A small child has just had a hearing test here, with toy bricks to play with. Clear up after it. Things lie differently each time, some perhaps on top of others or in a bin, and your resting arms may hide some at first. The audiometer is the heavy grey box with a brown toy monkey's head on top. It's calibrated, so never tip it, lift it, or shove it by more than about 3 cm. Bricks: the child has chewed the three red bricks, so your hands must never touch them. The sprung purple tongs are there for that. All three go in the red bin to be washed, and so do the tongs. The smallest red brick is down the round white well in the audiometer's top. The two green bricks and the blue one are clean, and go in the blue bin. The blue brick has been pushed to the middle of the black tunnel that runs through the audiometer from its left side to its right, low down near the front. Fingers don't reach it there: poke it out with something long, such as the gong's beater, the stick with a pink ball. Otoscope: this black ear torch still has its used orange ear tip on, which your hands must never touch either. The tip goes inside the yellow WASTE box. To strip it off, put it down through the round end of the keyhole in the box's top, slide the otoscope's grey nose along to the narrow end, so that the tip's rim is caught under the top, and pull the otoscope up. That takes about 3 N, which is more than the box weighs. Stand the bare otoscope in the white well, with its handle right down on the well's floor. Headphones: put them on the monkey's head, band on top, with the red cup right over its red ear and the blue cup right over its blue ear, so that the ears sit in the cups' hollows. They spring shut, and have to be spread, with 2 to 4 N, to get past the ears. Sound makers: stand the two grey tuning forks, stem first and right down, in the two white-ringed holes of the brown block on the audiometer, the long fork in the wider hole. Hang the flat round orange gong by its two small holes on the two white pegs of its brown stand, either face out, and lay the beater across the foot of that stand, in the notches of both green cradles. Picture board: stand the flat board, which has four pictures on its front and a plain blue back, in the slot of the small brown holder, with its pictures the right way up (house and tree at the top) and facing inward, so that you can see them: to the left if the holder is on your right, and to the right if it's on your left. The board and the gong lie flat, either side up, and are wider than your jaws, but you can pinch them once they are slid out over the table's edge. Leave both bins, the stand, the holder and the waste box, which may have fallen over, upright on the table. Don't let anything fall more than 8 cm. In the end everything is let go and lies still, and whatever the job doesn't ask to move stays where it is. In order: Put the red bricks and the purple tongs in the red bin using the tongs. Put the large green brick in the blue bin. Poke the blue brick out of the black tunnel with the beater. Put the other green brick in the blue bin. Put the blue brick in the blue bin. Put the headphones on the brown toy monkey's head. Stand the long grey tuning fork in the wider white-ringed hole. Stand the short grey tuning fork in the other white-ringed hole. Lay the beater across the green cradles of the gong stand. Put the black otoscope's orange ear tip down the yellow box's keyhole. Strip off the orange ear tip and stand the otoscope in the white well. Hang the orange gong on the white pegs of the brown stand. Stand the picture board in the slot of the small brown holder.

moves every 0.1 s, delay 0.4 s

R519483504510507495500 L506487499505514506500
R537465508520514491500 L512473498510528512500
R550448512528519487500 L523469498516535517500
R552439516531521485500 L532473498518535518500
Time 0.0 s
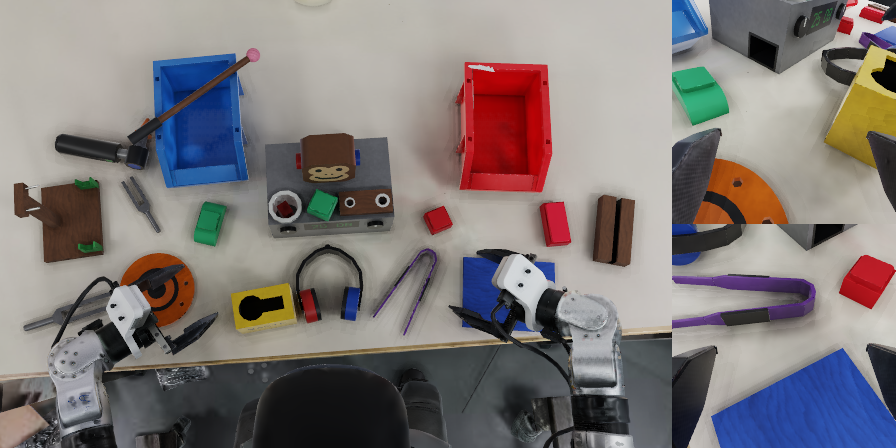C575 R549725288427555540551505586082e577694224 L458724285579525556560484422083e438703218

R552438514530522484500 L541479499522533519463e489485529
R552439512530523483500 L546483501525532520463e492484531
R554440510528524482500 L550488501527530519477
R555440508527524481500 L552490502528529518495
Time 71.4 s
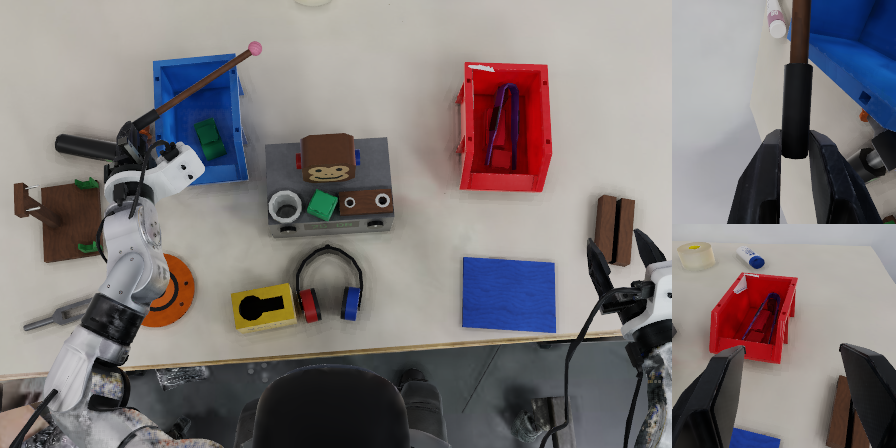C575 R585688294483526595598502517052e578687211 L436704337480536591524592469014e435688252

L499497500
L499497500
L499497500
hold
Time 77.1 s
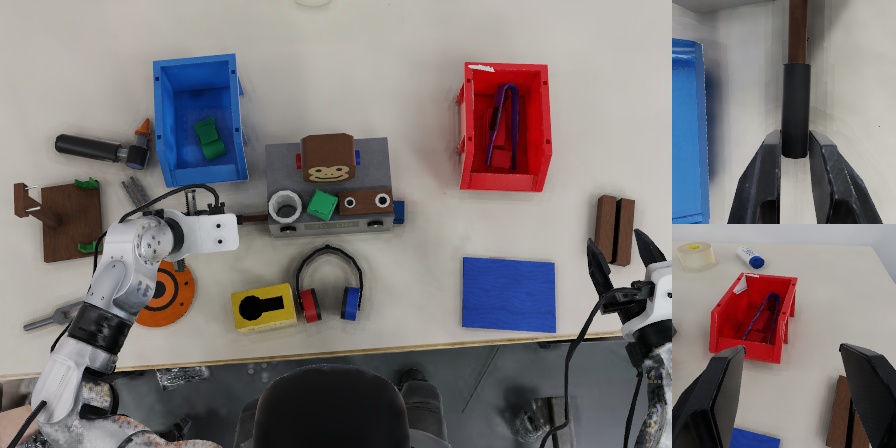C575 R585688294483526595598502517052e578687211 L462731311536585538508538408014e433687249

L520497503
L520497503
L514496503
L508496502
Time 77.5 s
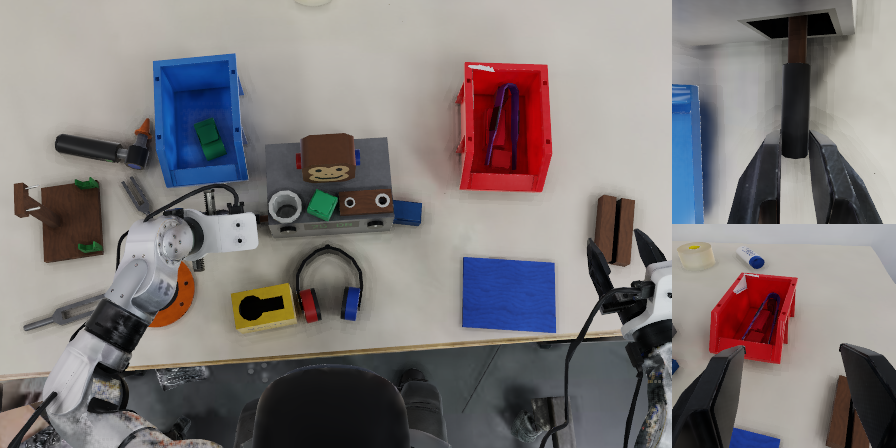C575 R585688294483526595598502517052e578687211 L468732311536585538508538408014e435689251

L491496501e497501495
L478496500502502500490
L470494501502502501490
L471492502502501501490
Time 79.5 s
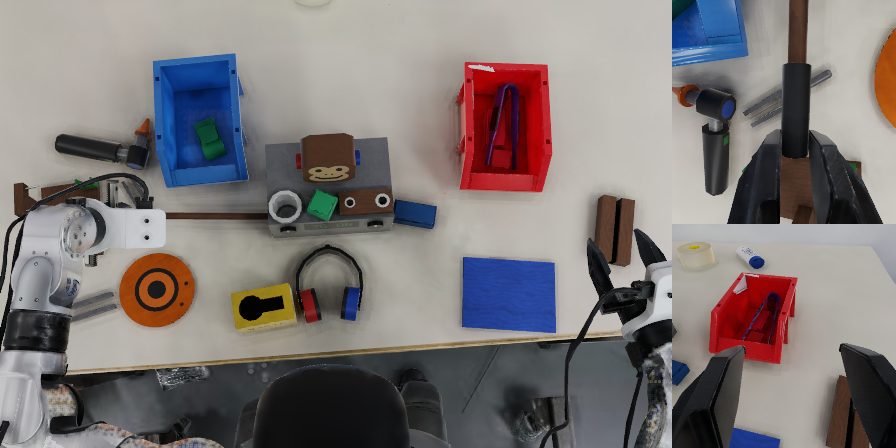C575 R585688294483526595598502517052e578687211 L433718309512592537496538407014e427675246

L492496502
L494497502
L497496502
L499497502
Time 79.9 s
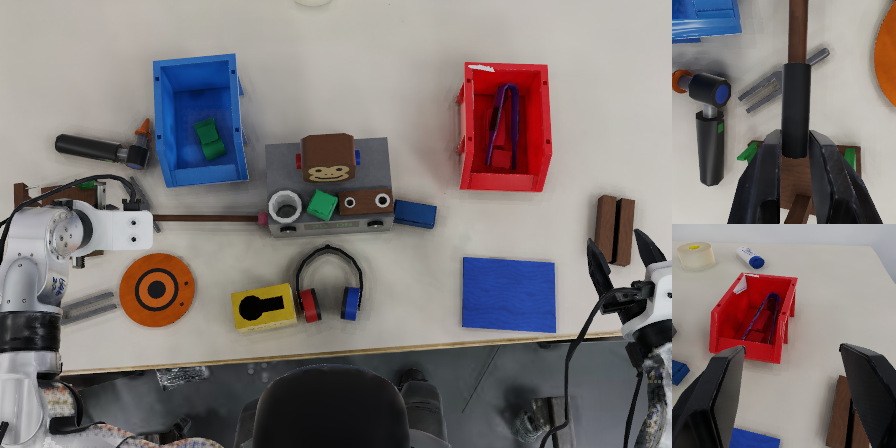C575 R585688294483526595598502517052e578687211 L429718309512592537496537407014e427675246

L501497502
L501497502
L501497502
L501497502
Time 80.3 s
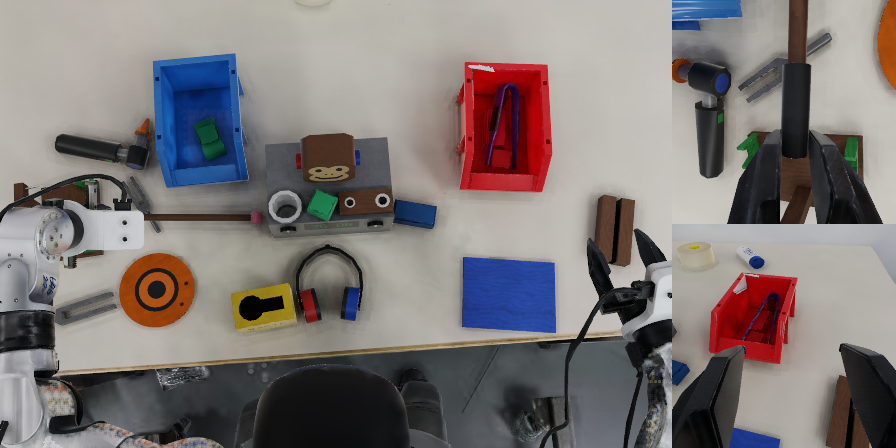C575 R585688294483526595598502517052e578687211 L427718309512592537496538407014e427675246

L501498502
L501498501
hold
hold
hold
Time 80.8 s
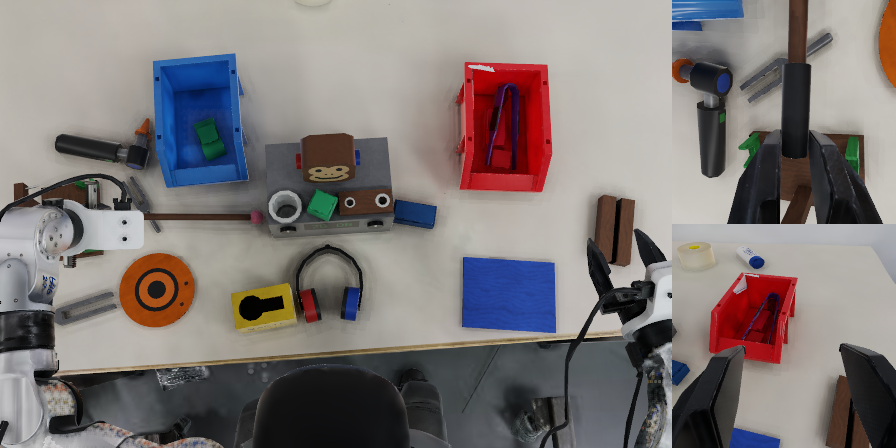C575 R585688294483526595598502517052e578687211 L427717309511592537496538408014e427675246

hold
L498499498502490490490
L495498497505480480490
L495497496507473472490
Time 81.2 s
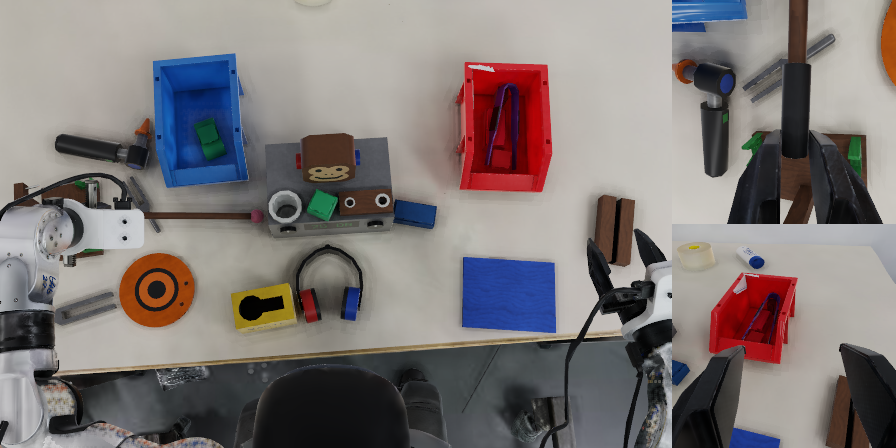C575 R585688294483526595598502517052e578687211 L427717309512592538495539408014e427675246

L498493498509471471490
L500492498509471471490
L501492498509470471490
L500494498507469472490
L499495497505468473490
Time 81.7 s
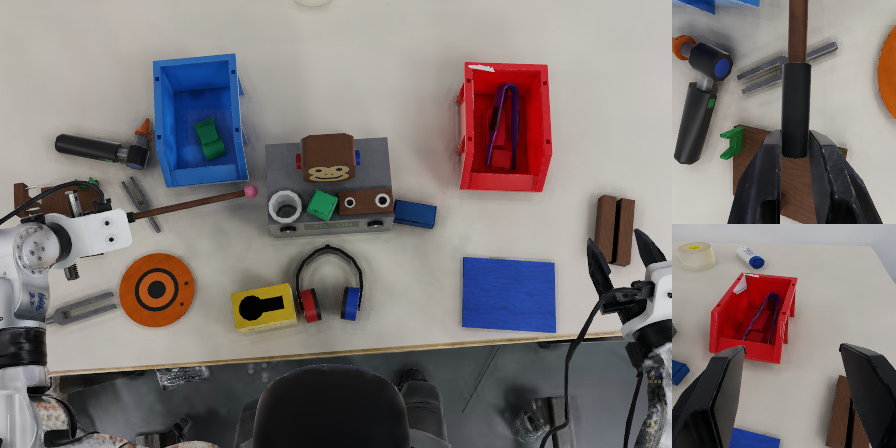C575 R585688294483526595598502517052e578687211 L426718307522587545525540412014e426676241

L498497495501467475490
L497500491497466476490
L495501487491466479490
L494503483486467481490
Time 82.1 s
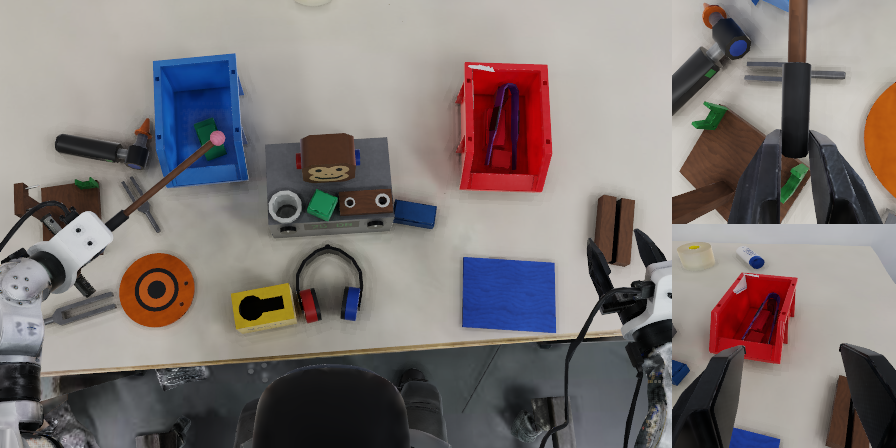C575 R585688294483526595598502517052e578687211 L426719304528574561567530432014e424676232

L492505479481468483490
L491508475478469484490
L490508470474471485490
L488507467472472485490
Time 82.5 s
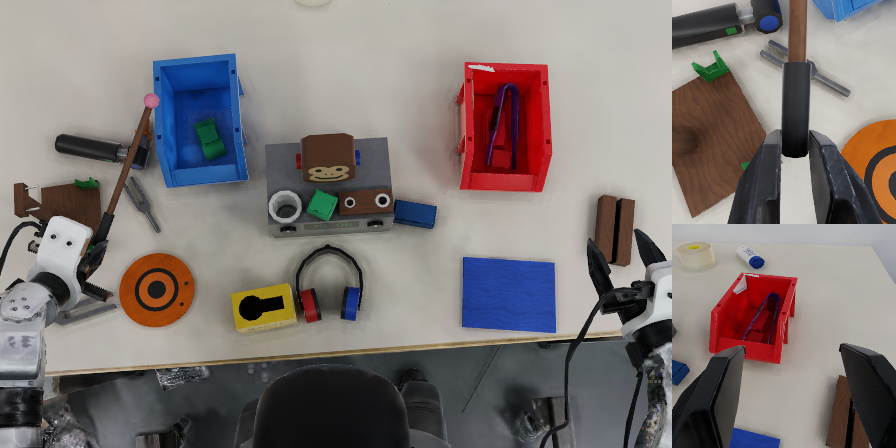C575 R585688294483526595598502517052e578687211 L424719301520571568594507465014e424677227

L493507474479482490490
L497506483488492494490
L499507490494498499490
L499504495
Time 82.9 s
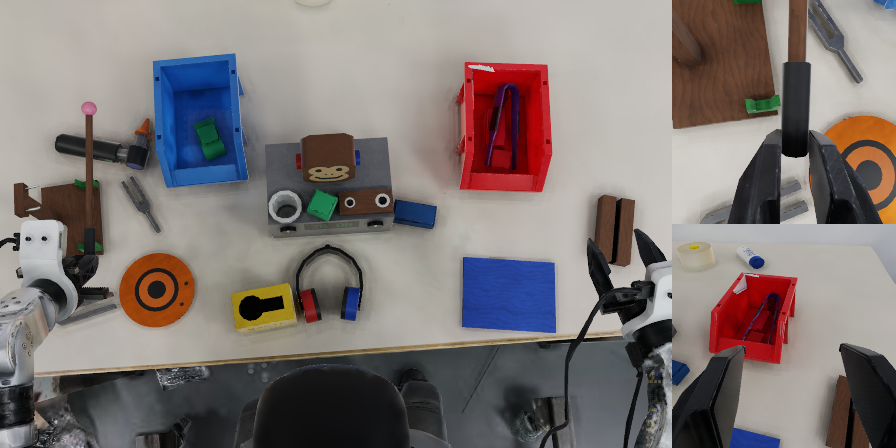C575 R585688294483526595598502517052e578687211 L421719294511583555599485503014e423677229

L499503496
L500503497
L500503497
L500502498
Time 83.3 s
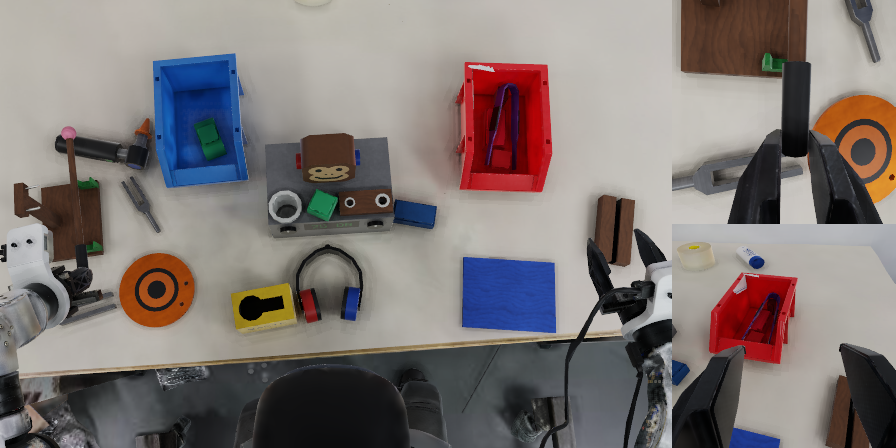C575 R585688294483526595598502517052e578687211 L420720290511589545597480516014e423676231

hold
hold
hold
L499507499498501499490
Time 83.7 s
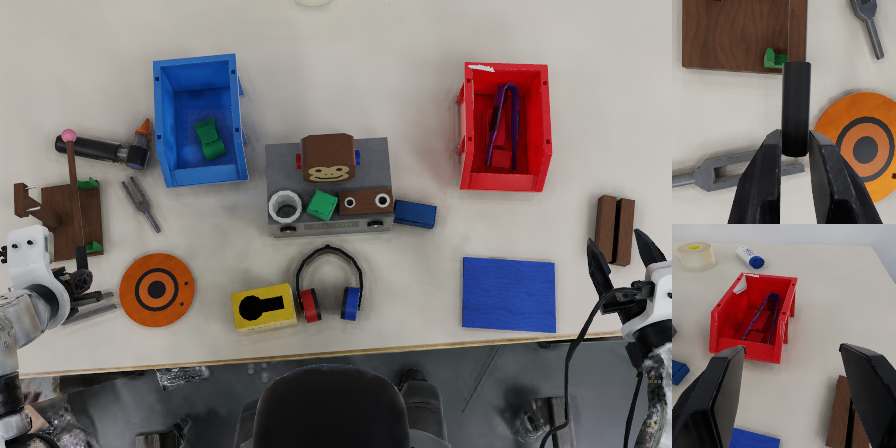C575 R585688294483526595598502517052e578687211 L420720289510589544597480517014e423676231

L499514498496502498490
L497517498497502499490
L496516498
L497515499
L498514500
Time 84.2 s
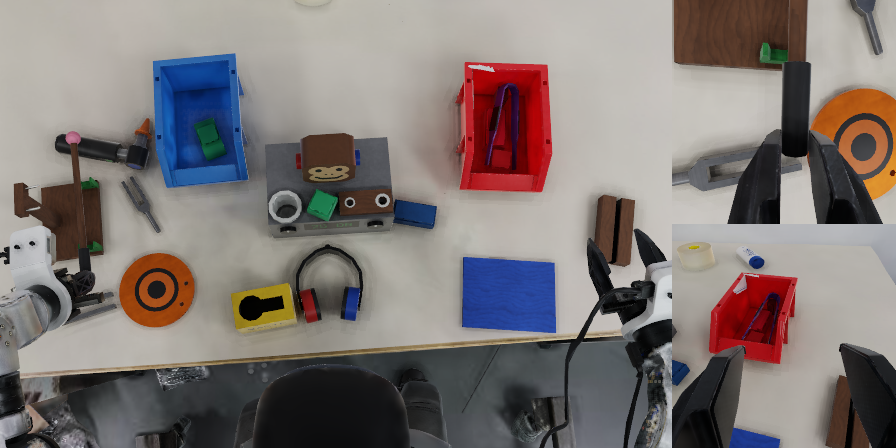C575 R585688294483526595598502517052e578687211 L421722289513590543596479516014e424676231

L498510499
L498506497
L498503497498499501516
L498503497498499501516
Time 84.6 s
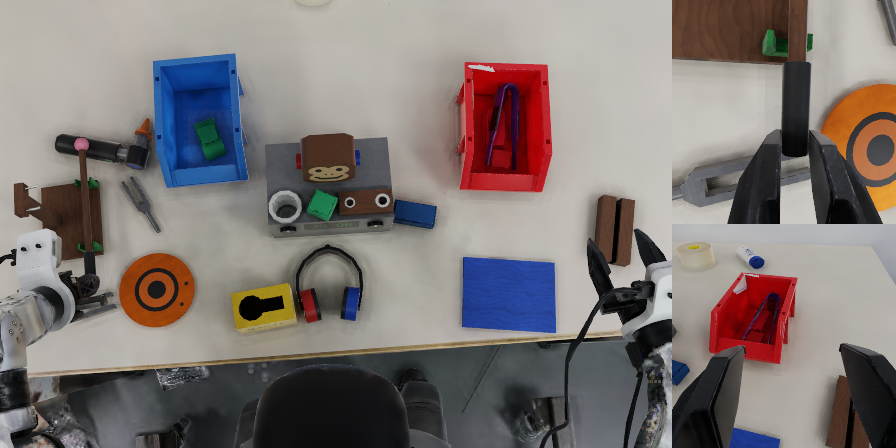C575 R585688294483526595598502517052e578687211 L421727289514590542596478515014e424677232

L499503498498500501512
hold
hold
hold
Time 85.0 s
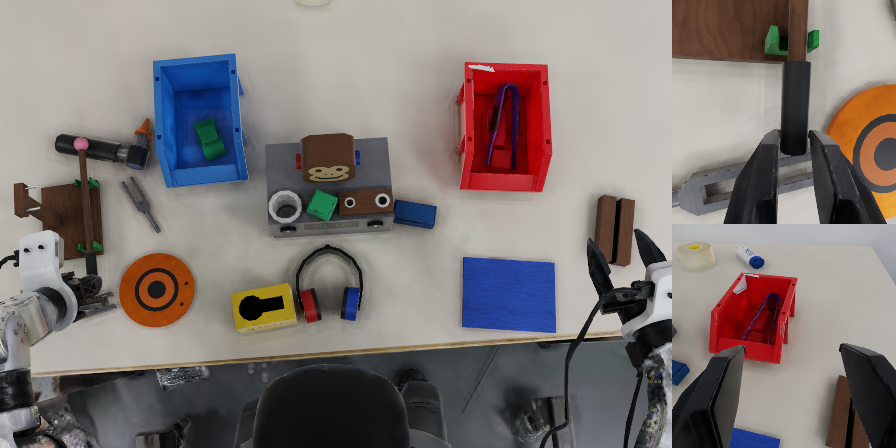C575 R585688294483526595598502517052e578687211 L420728288513590541597479515022e424678232

hold
hold
hold
L499487497
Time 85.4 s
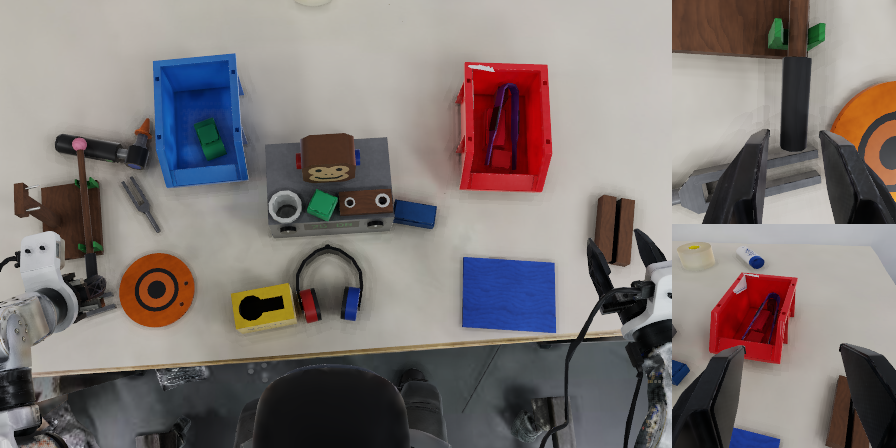C575 R585688294483526595598502517052e578687211 L420729288513591540597479515028e424678232

L498475493
L499467491
L501464494e497472491
L502475497e498479494
L504487502502500498500
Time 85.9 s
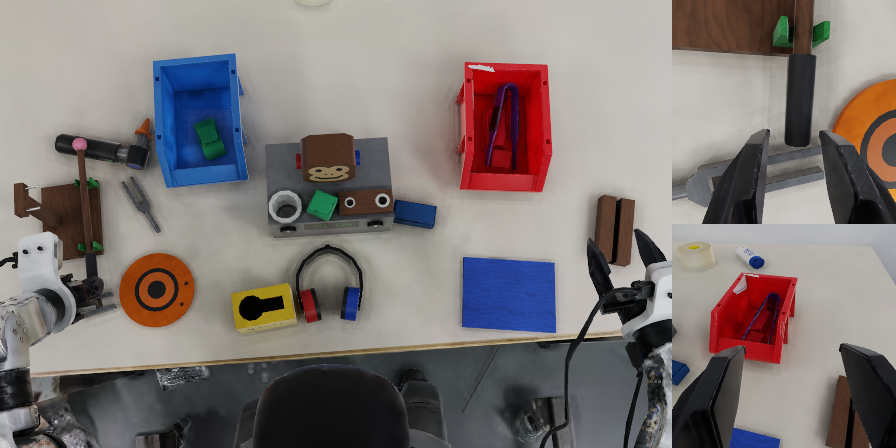C575 R585688294483526595598502517052e578687211 L419727287512591539597481516028e424677232

L505495505503500497500
L502498502
L501499501
hold
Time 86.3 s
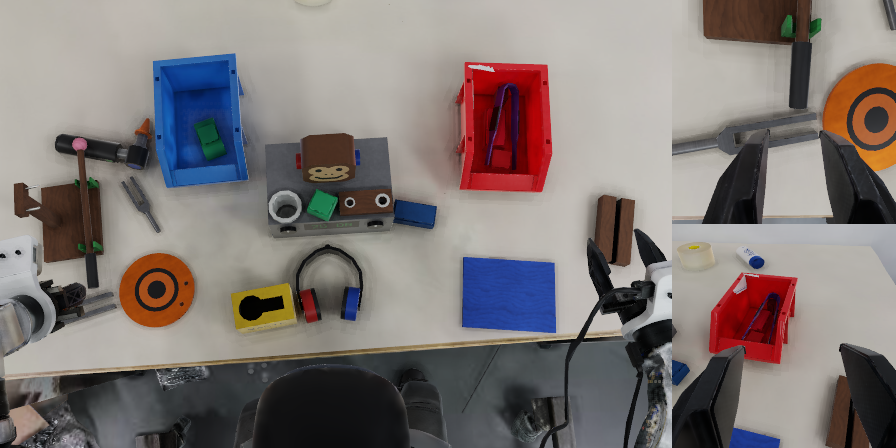C575 R585688294483526595598502517052e578687211 L418718284511592538597481516028e423669229

hold
hold
hold
hold
L522499509512503497500
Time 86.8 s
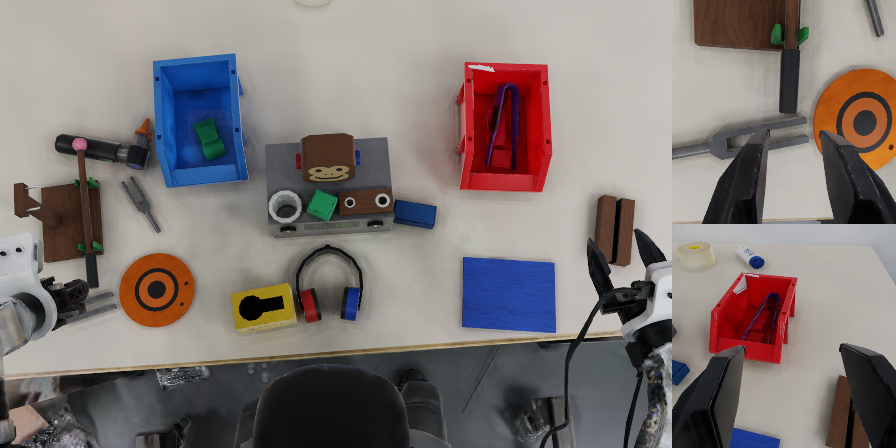C575 R586688294483526595598502517052e578687211 L419717285513591539597480516028e423669229

L544499517523506495500
L560491524528510495517
L562480529528512500517
L564481524522513502509
L566485520519513502500
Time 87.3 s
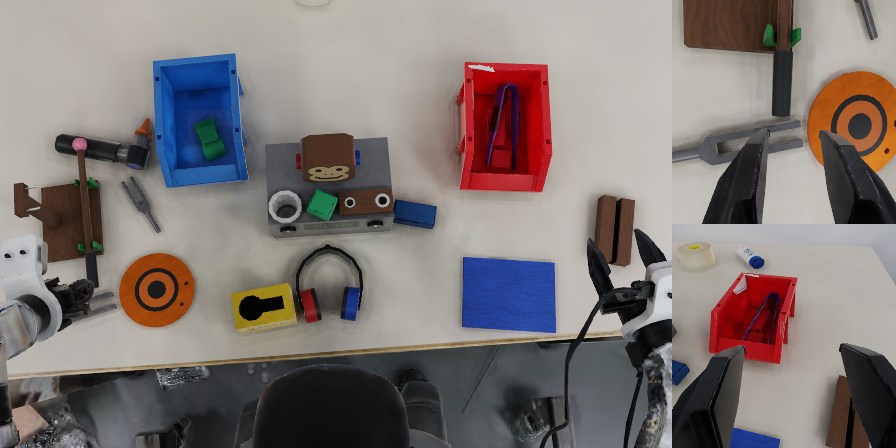C575 R586688294483526595598502517052e578687211 L423719285516588545596476514028e423673227

L567487517517513502500
L567488515516512502500
L567488513515511504500
L567489512514511504500
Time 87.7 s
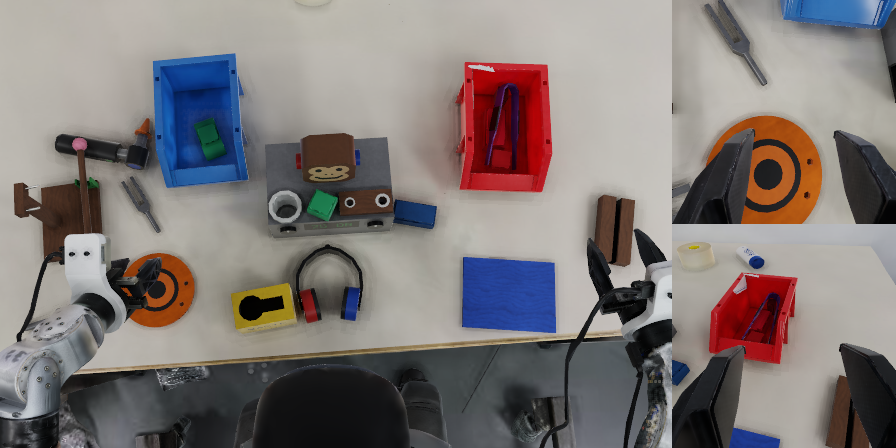C575 R586688294483526595598502517052e578687211 L444714294525570567596472493045e426686224

L567489510513510505500
L566489509512509506500
L566488508511509507500
L565489507511508507500
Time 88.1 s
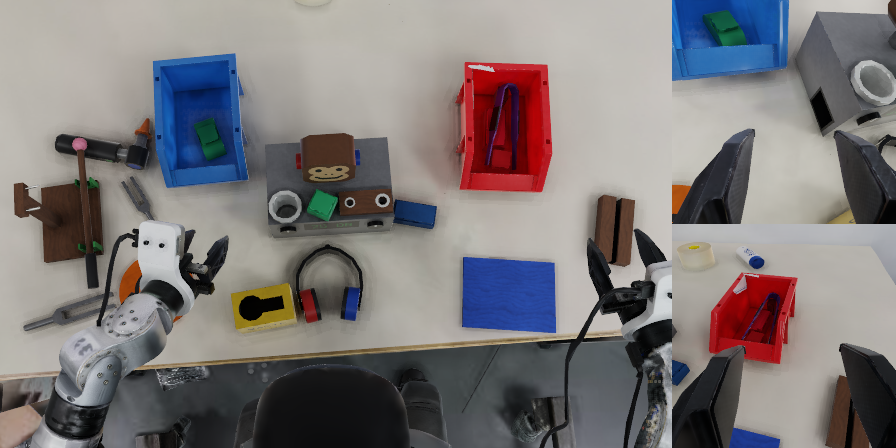C575 R586688294483526595598502517052e578687211 L467708301534555576594477475045e431694231

L542496502507505506500
L518503499503502505500
L504503498501501504500
L505500498
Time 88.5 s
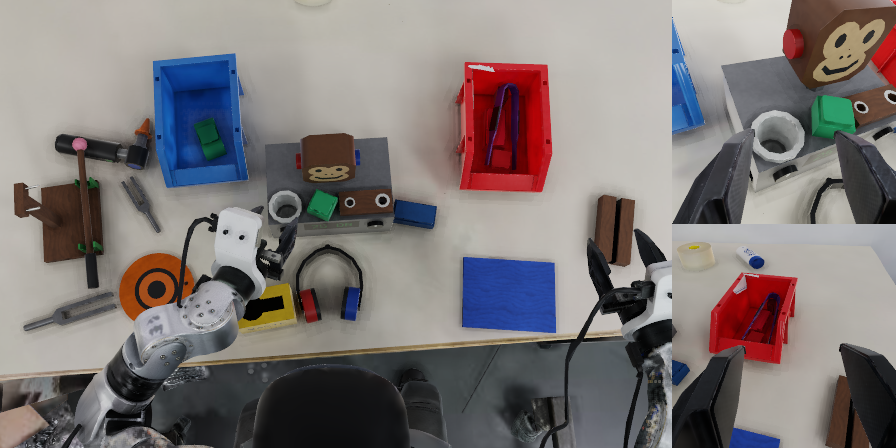C575 R586688294483526595598502517052e578687211 L490702306539544581592486463045e439700245

L505499498
L505498498
L504498499
L503498499
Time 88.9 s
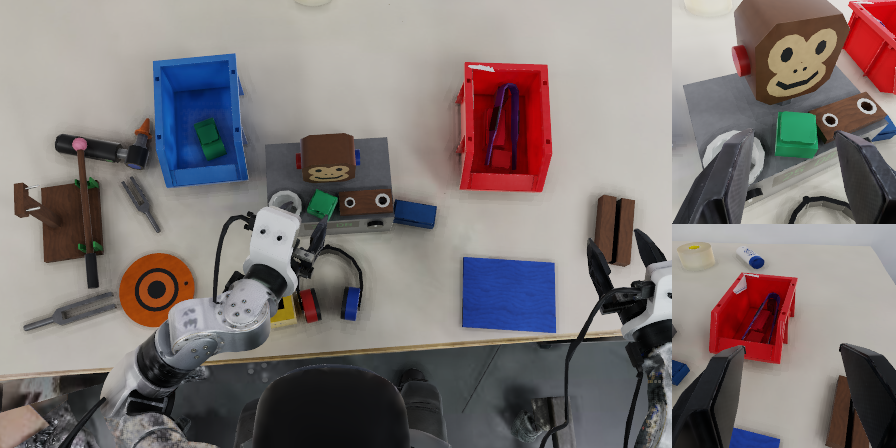C575 R586688294483526595598502517052e578687211 L496702307539543582592491461045e445701250

L502499499
hold
hold
hold
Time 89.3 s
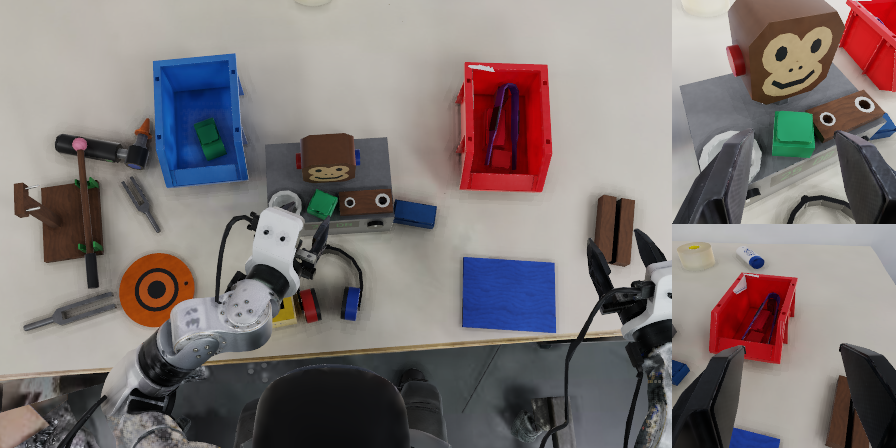C575 R586688294483526595598502517052e578687211 L497702307540543581591492460045e445701250

hold
L504509507
L507517513499500499500
L506521516
L504520514
L504518511
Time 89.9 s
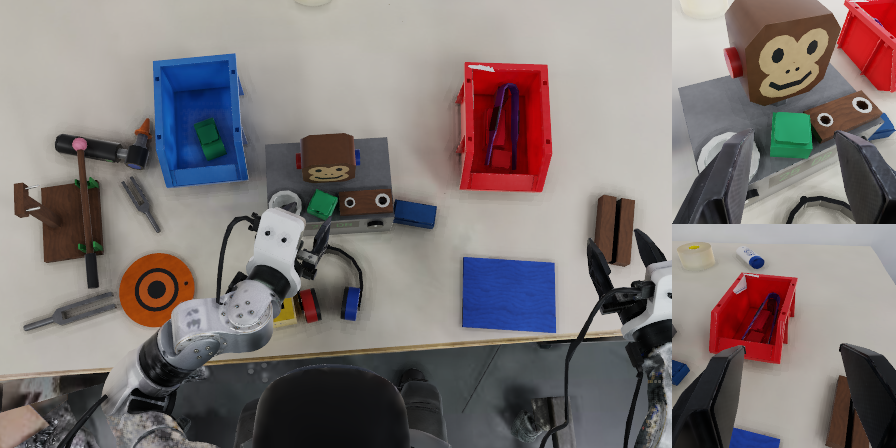C575 R586688294483526595598502517052e578687211 L497702307540542581591492459045e445701250

L504517510
L502511507
L500506504
L499502501500500500471
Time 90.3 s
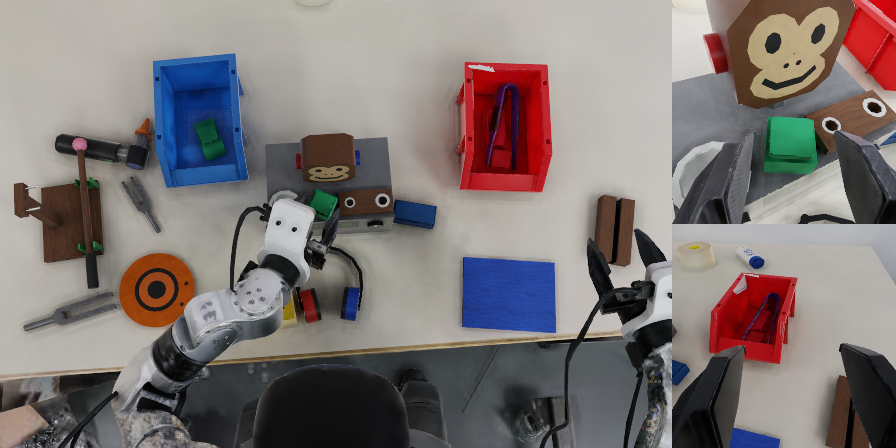C575 R586688294483526595598502517052e578687211 L500708311541542581591491459045e448703250

L499501500500500499471
L499501500500500499484
L499501500500500500487
L499501500500500500487
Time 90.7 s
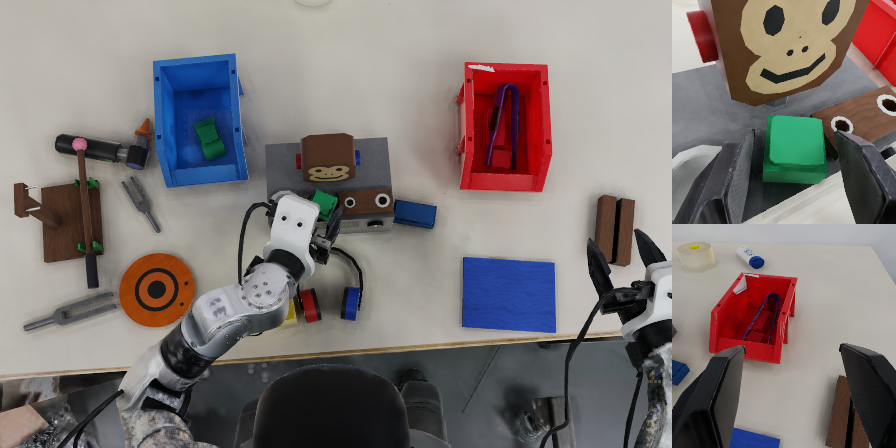C575 R586688294483526595598502517052e578687211 L501712313540543581591492459039e449703250

L499501500500500500487
L499488500
L499476500
L501465499
